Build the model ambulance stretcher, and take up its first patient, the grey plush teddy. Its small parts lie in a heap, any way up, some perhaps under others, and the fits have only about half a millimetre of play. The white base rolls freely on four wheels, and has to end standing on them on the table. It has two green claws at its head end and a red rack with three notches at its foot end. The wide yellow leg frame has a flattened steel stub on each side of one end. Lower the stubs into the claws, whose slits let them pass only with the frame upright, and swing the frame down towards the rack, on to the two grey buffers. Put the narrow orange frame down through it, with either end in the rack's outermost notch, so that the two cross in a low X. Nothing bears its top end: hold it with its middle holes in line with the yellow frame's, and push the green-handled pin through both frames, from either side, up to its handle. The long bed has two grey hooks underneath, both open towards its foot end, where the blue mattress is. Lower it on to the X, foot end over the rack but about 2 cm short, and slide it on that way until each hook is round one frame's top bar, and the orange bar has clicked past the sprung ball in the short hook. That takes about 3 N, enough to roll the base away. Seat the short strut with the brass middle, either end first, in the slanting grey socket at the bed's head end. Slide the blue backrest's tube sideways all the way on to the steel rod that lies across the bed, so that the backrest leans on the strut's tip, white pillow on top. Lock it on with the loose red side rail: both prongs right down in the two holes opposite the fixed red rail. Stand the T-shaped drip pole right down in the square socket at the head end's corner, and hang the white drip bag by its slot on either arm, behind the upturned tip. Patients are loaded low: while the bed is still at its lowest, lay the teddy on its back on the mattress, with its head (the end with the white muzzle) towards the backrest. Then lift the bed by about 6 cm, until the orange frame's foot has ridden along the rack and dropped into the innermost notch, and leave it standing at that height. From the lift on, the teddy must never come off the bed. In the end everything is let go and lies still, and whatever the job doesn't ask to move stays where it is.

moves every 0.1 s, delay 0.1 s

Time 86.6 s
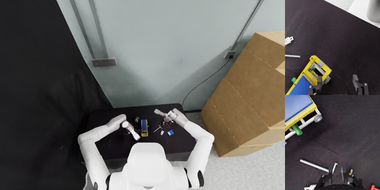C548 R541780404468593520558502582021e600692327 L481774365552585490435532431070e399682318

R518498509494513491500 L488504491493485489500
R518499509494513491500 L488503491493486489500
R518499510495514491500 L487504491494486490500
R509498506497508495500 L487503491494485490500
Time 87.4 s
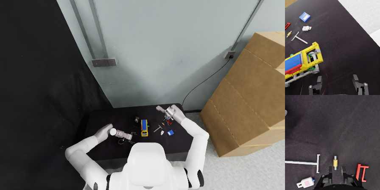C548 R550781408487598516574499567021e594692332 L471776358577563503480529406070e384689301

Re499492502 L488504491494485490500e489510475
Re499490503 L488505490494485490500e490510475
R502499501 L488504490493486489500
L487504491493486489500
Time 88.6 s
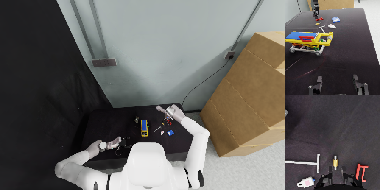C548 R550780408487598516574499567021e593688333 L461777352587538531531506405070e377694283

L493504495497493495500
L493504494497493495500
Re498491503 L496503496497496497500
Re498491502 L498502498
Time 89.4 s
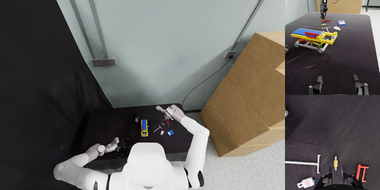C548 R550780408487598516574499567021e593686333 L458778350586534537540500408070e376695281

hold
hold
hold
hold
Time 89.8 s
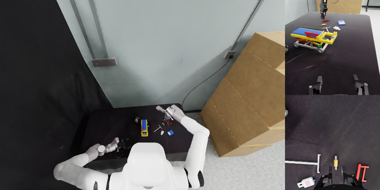C548 R550780408487598516574499567021e592686334 L458779350586534537540500408070e376695281

R498510501
R497517502
R498520500
R499513500
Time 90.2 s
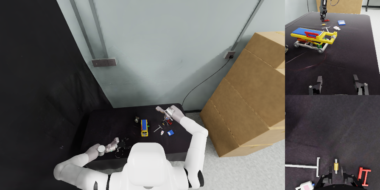C548 R549785409486598516574499567021e591687334 L458779350586534537540500408070e376695281

R499511500
R499510500
R499510499
R499509499
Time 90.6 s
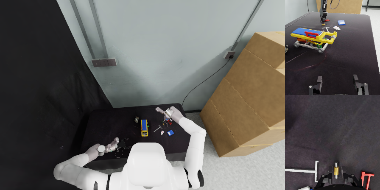C548 R549789409487598516574499567021e589690335 L458779350586534537540500408070e377695281

R499508499
R499508499
R499508499
R499506499
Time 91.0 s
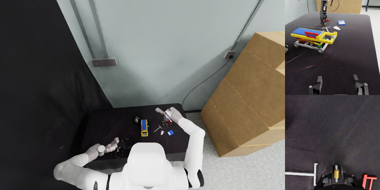C548 R549791409486598516574499567021e587691335 L458779350586534537540500408070e377695281

R500503499e497497502
Re498496502
hold
hold
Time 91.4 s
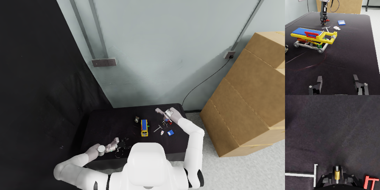C548 R549792409487598516574500567021e587690336 L458779350586534537540500408070e377695281

hold
hold
R500501500500500501480
R500501500500500501480
R500501499499500500491
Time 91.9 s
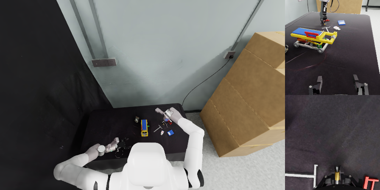C548 R549792409486598516574500567010e587690336 L458779350586534537540500408070e377695281

R501500499500500500491
R501500499500500500491
hold
hold
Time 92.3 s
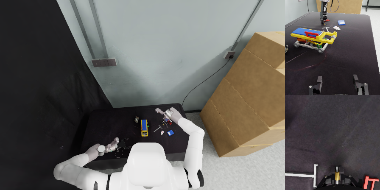C548 R549792409486598516574500567010e587690335 L458779350586534537540500408070e377695281

R500494500
R500488500
R500477502
R499469502
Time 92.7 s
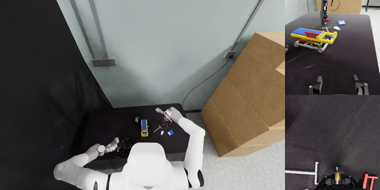C548 R549789408486598515574500567010e588689335 L458779350586534537540500408070e377695281

R498478503
R499492502
hold
hold
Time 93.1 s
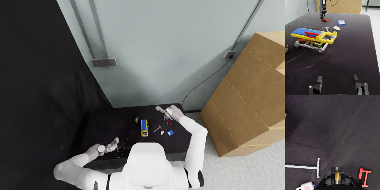C548 R549783409486598516574500567010e591686334 L458779350586534537540500408070e377695281

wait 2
R488495493505503504491
R475490485510507509491
R480493485506504507491
R479494484506503507491
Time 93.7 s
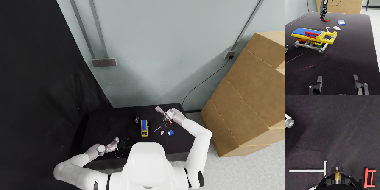C548 R543781405481595525578500562010e598688329 L458779350586534537540500408070e377695281

R473490484511506509491
R481494484507504507491
R480494484506504507491
R475490485510507509491
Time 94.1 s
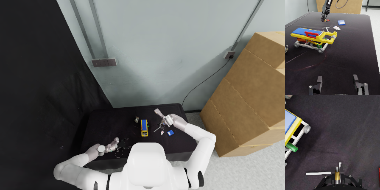C548 R535777401474588540584499555010e605691323 L458779350586534537540500408070e377695281

R480495484506503507491
R480495483506503507491
R476489485511507509491
R480495483506504506491
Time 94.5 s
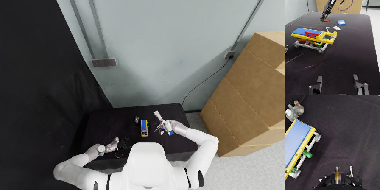C548 R526774396469578554588502548010e608695319 L458779350586534537540500408070e377695281

R480495483506503506491
R476489485511507509491
R480495484506504507491
R479496483506503506491
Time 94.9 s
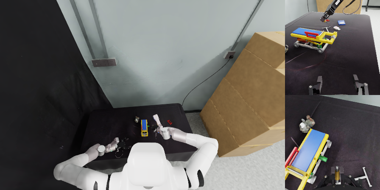C548 R518771389466569563590506542010e608699317 L458779350586534537540500408070e377695281

R475490484510506509491
R477497481505503507491
R479497482506503506491
R476491484510506508491
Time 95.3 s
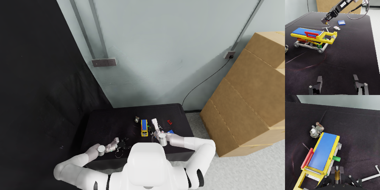C548 R511767386466556576593509535011e606705316 L458779350586534537540500408070e377695281

R478497482505503506491e488522497
R482498485504502505491e489520497
R484494490507504506491
R481496487505503506491
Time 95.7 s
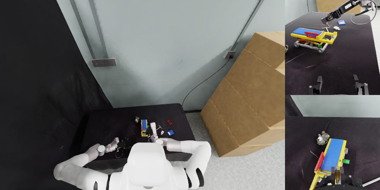C548 R503764381466545583594514531011e601712316 L458779350586534537540500408070e377695281

R486498489504503504491
R491498494503502503491
R494503493
R496504494501500501491
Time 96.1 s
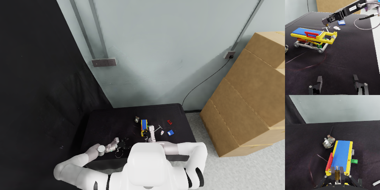C548 R499764378467540585594517529011e597717316 L458779350586534537540500408070e377695281

R496505494501501501491
R496505494501501501491e496511493
R496504493501500501491e497512491
R497504494501501501491
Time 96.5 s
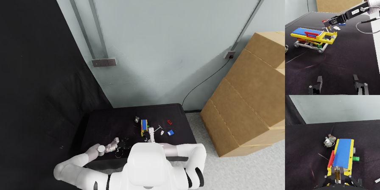C548 R498766375467538586594517528011e596720314 L458779350586534537540500408070e377695281

R497502497
R498501499
hold
hold
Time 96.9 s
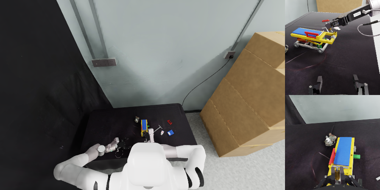C548 R497766374468537587595518527011e595722313 L458779350586534537540500408070e377695281

hold
R499501498
R500503497
R500503498
R500502499
R500502499e502505493
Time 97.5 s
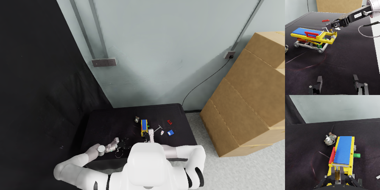C548 R497767373468537587595518527011e595722312 L458779350586534537540500408070e377695281

R500502498e502506492
R500502499
R500501500
R500501500
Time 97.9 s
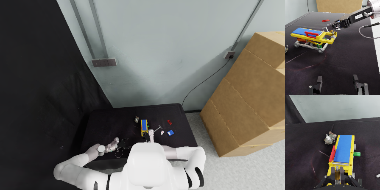C548 R497768373468537587595518527011e595724311 L458779350586534537540500408070e377695281

R500501499
R499501499
R499501499e502505493
Re502504493
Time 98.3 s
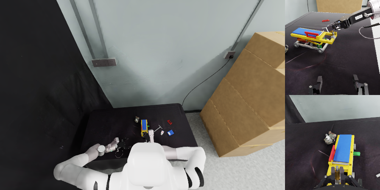C548 R497768372468537587595517527011e595724310 L458779350586534537540500408070e377695281

hold
hold
hold
R500501500
R500503499
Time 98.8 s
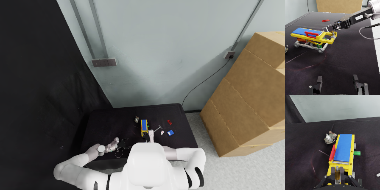C548 R497769372468537587595518527011e595725309 L458779350586534537540500408070e377695281

R500503498
R500502498
R500502498
R500503498e502505493
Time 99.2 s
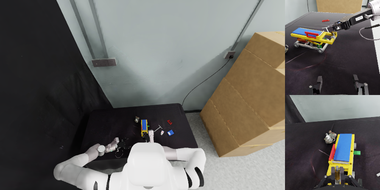C548 R497769372468537587595518527011e595726308 L458779350586534537540500408070e377695281

R500503498e502504493
R501502499
hold
hold
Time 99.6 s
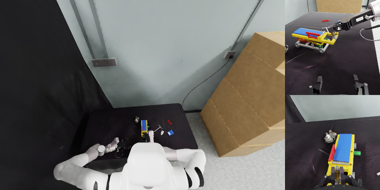C548 R497770372468537587595518527011e596727307 L458779350586534537540500408070e377695281

hold
R500501499
R500502499
R500502499
R500502498
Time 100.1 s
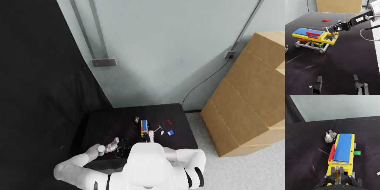C548 R497770371468537587595518527011e596727307 L458779350586534537540500408070e377695281

R500501498
R500501499
hold
hold
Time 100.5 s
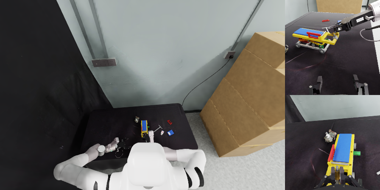C548 R497770371468537587595518527011e596727307 L458779350586534537540500408070e377695281

hold
hold
hold
hold
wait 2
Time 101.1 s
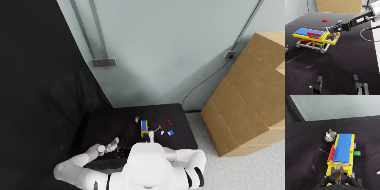C548 R497770371468537587595518527011e596727307 L458779350586534537540500408070e377695281

hold
R499499500
R499498501501499499491
R499497501
R499497502
R499498501
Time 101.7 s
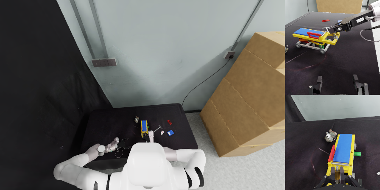C548 R497770371468537587594517528011e595727307 L458779350586534537540500408070e377695281

R498498501
R498498501e499504495
R499498501e500504495
hold
hold
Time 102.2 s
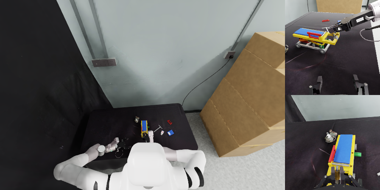C548 R497770371467537587594516528011e595728306 L458779350586534537540500408070e377695281

hold
hold
hold
R500500499
R499500498
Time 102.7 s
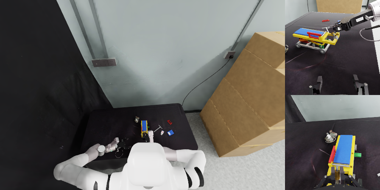C548 R497770371467537587594517528011e595728306 L458779350586534537540500408070e377695281

R500501499
R500502499
R500502499
R500502499
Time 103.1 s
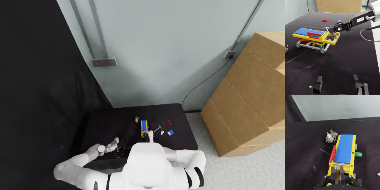C548 R496770371467537587594517528011e595728305 L458779350586534537540500408070e377695281

R501502498e501505492
R501503498e501505491
R501503499
R500503500
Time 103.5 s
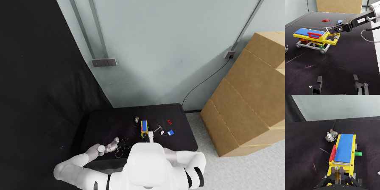C548 R496771370467537587594517528010e595729304 L458779350586534537540500408070e377695281

R500502500
R500502499
R500502499
hold
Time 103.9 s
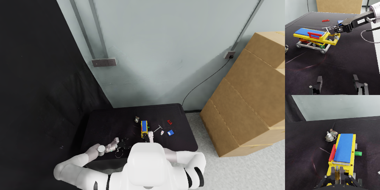C548 R496771370467537587594517528011e595729303 L458779350586534537540500408070e377695281

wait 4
R501502499
R501503499
R501503498
R501503498
hold
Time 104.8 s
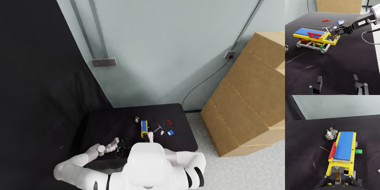C548 R496772369467537587594516529010e595730303 L458779350586534537540500408070e377695281

R500498501
R500498502
R500498502
R500498501
R500498501
R500498501
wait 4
R500501500
R500502499
R500502498
R500503498
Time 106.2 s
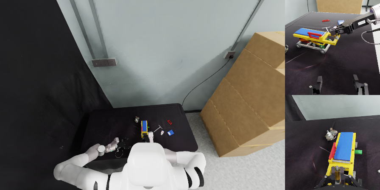C548 R497772370467537587594517528010e595730303 L458779350586534537540500408070e377695281

R500503498
R500503498
R500502499
R500502499
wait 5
R499500500500500500514
R499500500500500500510
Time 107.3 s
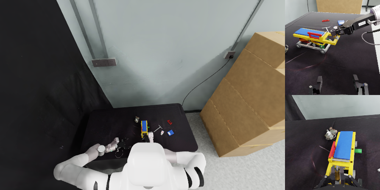C548 R497773369467537587594517528012e595730303 L458779350586534537540500408070e377695281

R500500500500500500507
hold
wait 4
R503498494 L508500512500504503500
R505495488 L517501524499509506500
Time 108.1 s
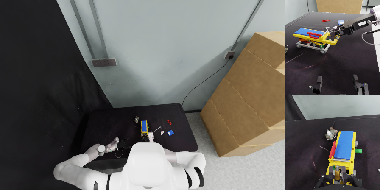C548 R497772369467537587594516528020e596729302 L459780351586537535538499407070e377695284

R504496489 L516496526501508505500
R507497492502494498500 L516496527501508505500
R512496493504488496500 L517500528500510507500
R513498495503491496500e523484493 L516497526501508505500
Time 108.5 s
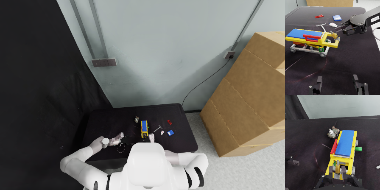C548 R499771364461536585592514537020e601726301 L467780361587544522525501403070e382696293

R510498500504490496500e519485494 L516498526501507505500
R509500501505487496500 L517500528499509507500
R512500505505491496500 L516496525500508505500
R510501504504490496500 L516497527501508505500
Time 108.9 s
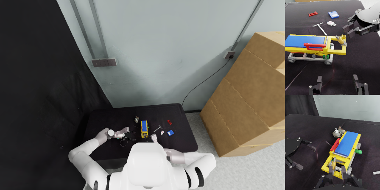C548 R502771364451533580586507550020e608720299 L473780369585551513514502401070e388697304

R509501504505486495500 L517501528500509507500
R511501506505490495500 L517498525500507505500
R512501505505490495500 L508497514501503502500
R511500503506485495500 L500499505
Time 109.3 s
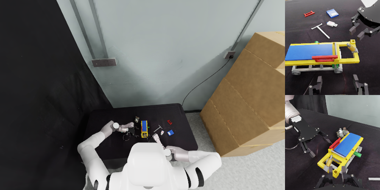C548 R505771364437532571574498567020e614712299 L479780377582557504503502400070e397698314

R516502507507484493500 L498499502
R516502508506484492500 L499499502
R516501507506485491500 L499499502
R516500508506485491500
